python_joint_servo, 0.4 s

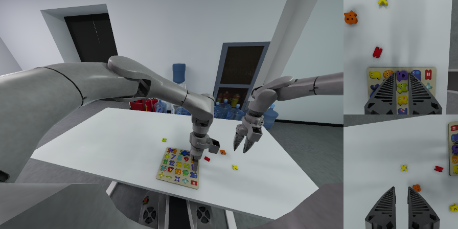R joints 33 -68 -137 -93 -15 46 58, 199 -374 87, 0 0 -100, 34 94 0, 41. L joints -13 -4 114 -88 -66 61 -30, 139 -102 22, 1 0 -100, -97 24 -1, 38. Base. Camera -238 26 581, 87 0 -50, 0 -100 -1
right.servo_j([0.573, -1.186, -2.384, -1.621, -0.254, 0.808, 1.020])
right.gripper.move(0.041)
left.servo_j([-0.228, -0.072, 1.997, -1.541, -1.145, 1.072, -0.516])
left.gripper.move(0.038)
base.move(0.000, 0.000, 0.000)

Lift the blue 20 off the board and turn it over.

left.servo_j([-0.266, -0.079, 2.016, -1.544, -1.197, 1.055, -0.509])
left.gripper.move(0.037)
base.move(0.000, 0.000, -0.001)
